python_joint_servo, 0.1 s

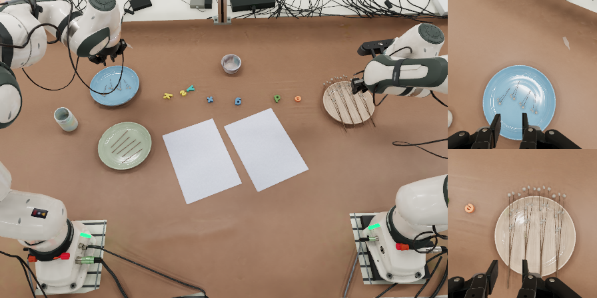R joints 6 -13 0 -155 13 156 -15, 455 -464 179, 23 12 -97, 20 -98 -8, 34. L joints -10 10 -6 -121 30 137 -70, 599 416 205, 26 28 -93, 54 -84 -10, 30. Camera -238 22 1154, 44 -1 -90, -3 -100 -1
right.servo_j([0.106, -0.235, 0.009, -2.708, 0.227, 2.717, -0.268])
right.gripper.move(0.034)
left.servo_j([-0.166, 0.178, -0.108, -2.118, 0.524, 2.396, -1.214])
left.gripper.move(0.030)

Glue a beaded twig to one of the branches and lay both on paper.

right.servo_j([0.154, -0.166, 0.073, -2.914, 0.271, 3.087, -0.215])
right.gripper.move(0.028)
left.servo_j([-0.247, 0.340, -0.028, -2.126, 0.880, 2.603, -1.593])
left.gripper.move(0.024)
